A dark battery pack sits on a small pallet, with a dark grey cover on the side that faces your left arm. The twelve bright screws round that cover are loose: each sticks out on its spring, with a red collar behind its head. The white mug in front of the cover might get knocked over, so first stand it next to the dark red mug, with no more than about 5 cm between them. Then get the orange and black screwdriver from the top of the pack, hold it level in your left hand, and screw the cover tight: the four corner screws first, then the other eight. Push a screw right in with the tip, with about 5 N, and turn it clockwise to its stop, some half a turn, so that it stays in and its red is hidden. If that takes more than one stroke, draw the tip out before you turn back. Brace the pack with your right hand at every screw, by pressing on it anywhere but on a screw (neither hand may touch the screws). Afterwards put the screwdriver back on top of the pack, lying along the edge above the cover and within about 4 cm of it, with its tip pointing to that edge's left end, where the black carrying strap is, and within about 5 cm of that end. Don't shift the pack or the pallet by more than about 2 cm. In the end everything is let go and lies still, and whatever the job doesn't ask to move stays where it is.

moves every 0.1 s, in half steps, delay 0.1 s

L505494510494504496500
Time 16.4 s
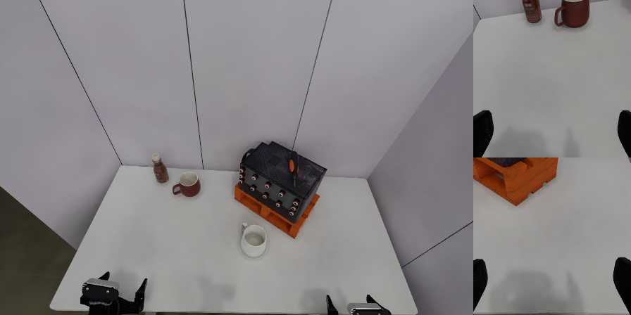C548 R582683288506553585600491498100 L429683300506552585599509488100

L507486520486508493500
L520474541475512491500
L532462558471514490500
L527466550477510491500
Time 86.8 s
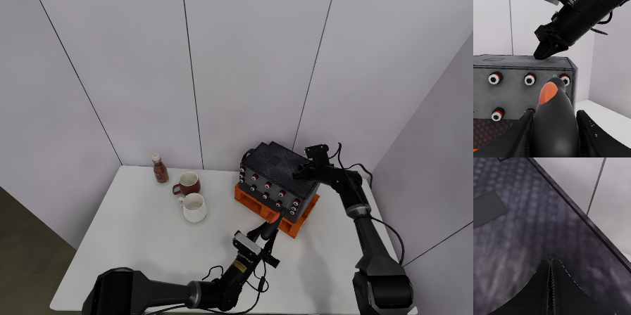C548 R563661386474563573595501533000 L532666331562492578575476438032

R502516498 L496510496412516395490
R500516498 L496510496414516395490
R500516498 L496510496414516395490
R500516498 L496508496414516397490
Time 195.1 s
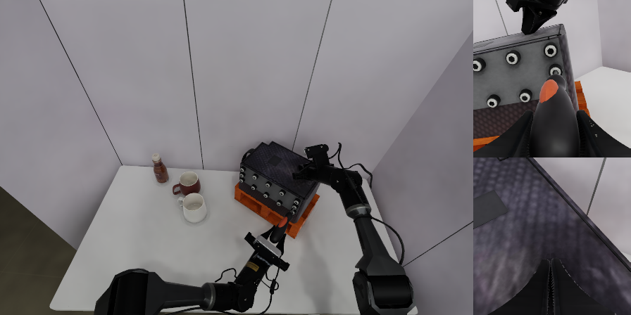C548 R563661386474564573594501533000 L539673332556508583575539446032

R500516498 L500502502585496619490
R500516498 L500502502585496619490
R500516498 L500502502559496581490
R500516498 L502502502533498544490
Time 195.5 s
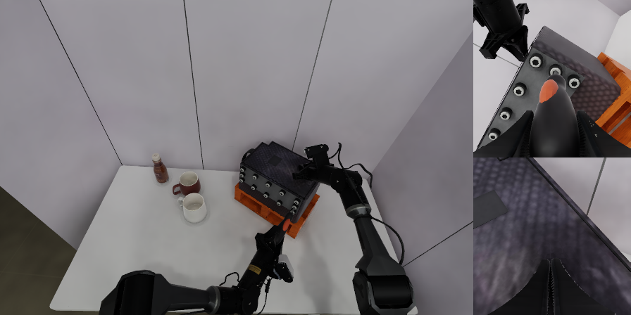C548 R563661386474564573594501533000 L539673332552503585529593479032

R500516498 L491502489511500515490
R500516498 L485504477
R500516498 L478504473
R500518498 L479502477
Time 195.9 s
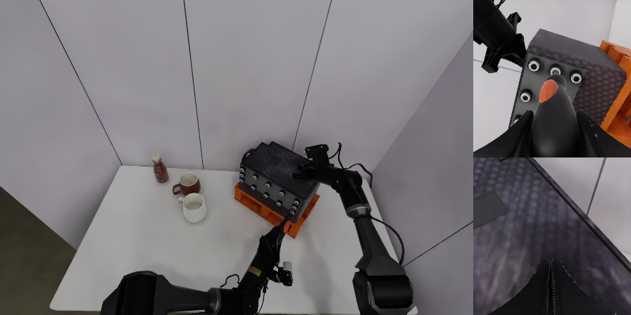C548 R563661386474564573594501533000 L538674329552503585524595482032

R500516498 L479502479498500494490
R500516498 L479502481493498490490
R500516498 L479502481491498487490
R500516498 L479502481491498485490
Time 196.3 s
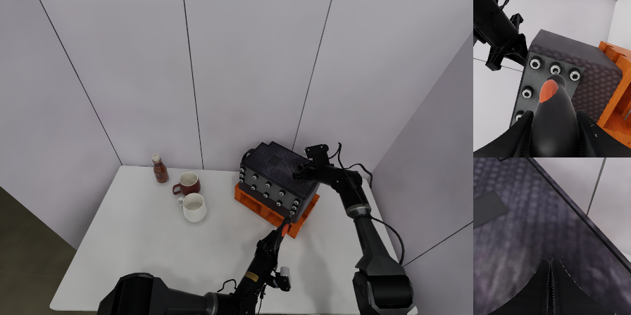C548 R563661386474564573594501533000 L536674327552502585528594480032

R500516498 L477502481491500485490
R500516498 L477502481491500487490
R500516498 L481502485493500490490
R500516498 L485502491471500454490
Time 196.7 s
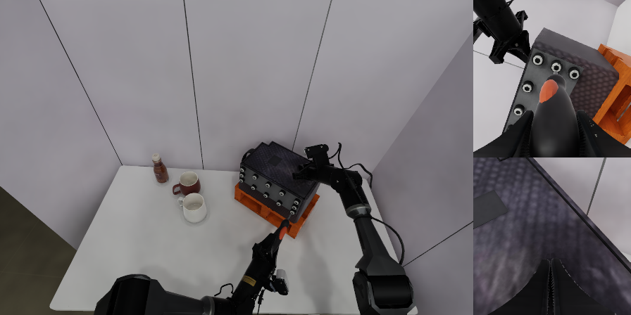C548 R563661386474564573594501533000 L534673325552502585533592478032

R500516498 L490504495447500415490
R500516498 L490504497429500386490
R500516498 L490502497422500374490
R500518498 L490502497422500372490
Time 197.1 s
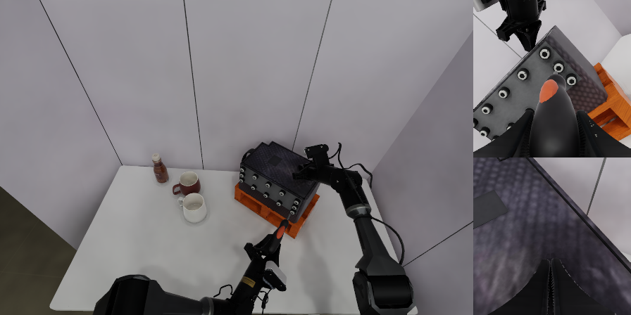C548 R563661386474564573594501533000 L534673325552502585572552455032

R500516498 L492504496422500372490
R500516498 L492504496422500372490
R500516498 L492504494422500372490
R500516498 L492504494422500372490
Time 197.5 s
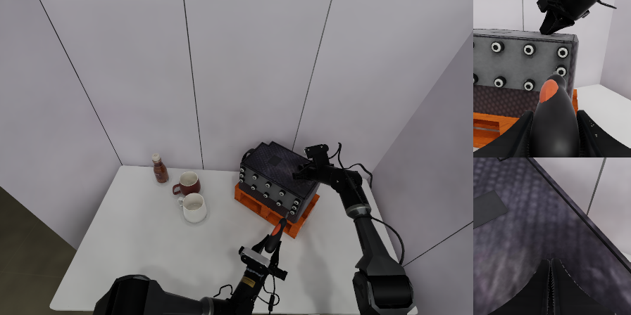C548 R563661386474564573594501533000 L534673325552502585582472450032

R500516498 L492504494422500372490
R500516498 L492504496422500372490
R500516498 L494504496422500372490
R500516498 L494502496447500415490
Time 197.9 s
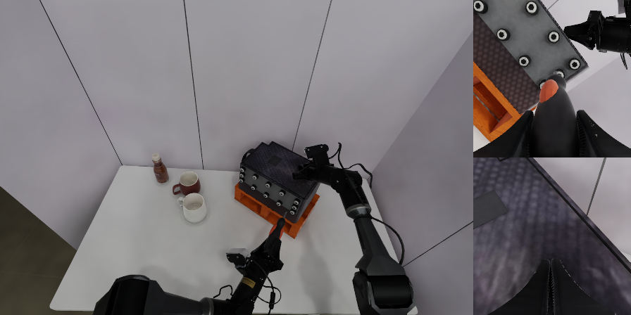C548 R563661386474564573594501533000 L534674325552502585532407483032

R500516498 L494502496471500456490
R500516498 L494502496491500487490
R500516498 L494500496
R500518498 L494500496
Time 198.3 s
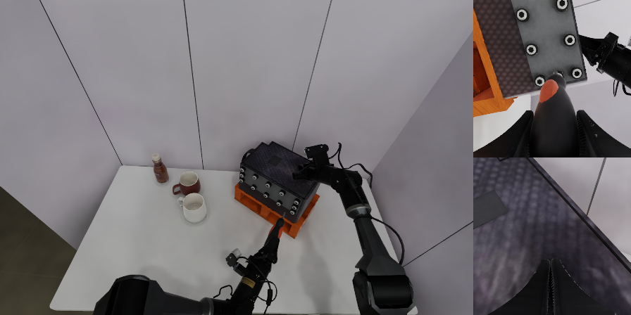C548 R563661386474564573594501533000 L533674325552502585520403490032

R500516498 L496500496
R500516498 L496502496
R500516498 L496502496
R500516498 L496502498
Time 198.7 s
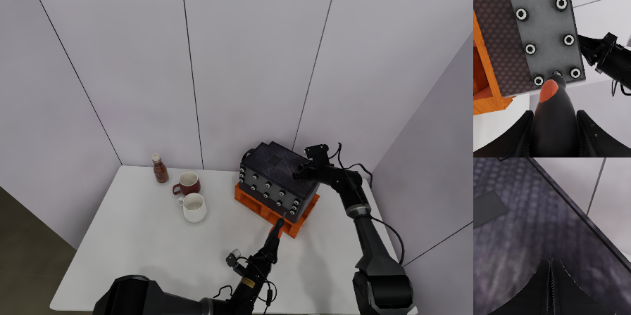C548 R563661386474564573594501533000 L533673324552502585520402491032

R500516498
R500516498
R500516498
R500516498
R502498496 L479500513498498494490
R502480492 L459498524497496490490
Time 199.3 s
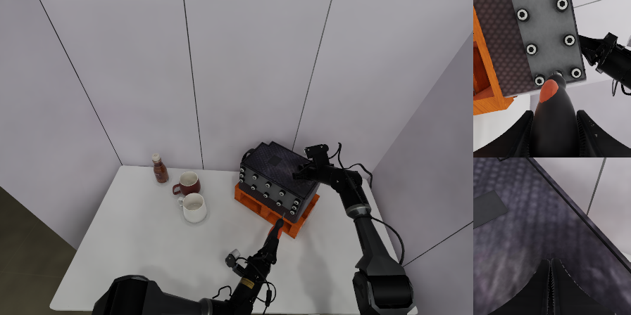C548 R563661386474564572594501533000 L531674324552503585519402492032

R487462487496500504514 L440496540497494484490
R475442483502500508506 L429492548497492482490
R465428484507500514500 L429492548497492480490
R443418485515498521500 L429492548497494480490
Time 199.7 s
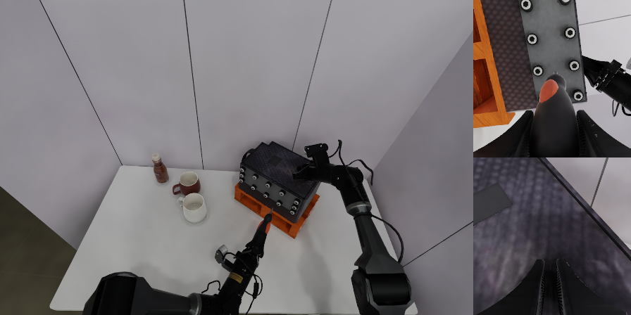C548 R561661383472569567594505533003 L521673330549501587511401495032

R425412486522498527506 L429494548497494480490
R417410485524500531506 L431494546497494480490
R411406483526500536508 L431496544497494480490
R411406481524502541505 L429498544497494480490
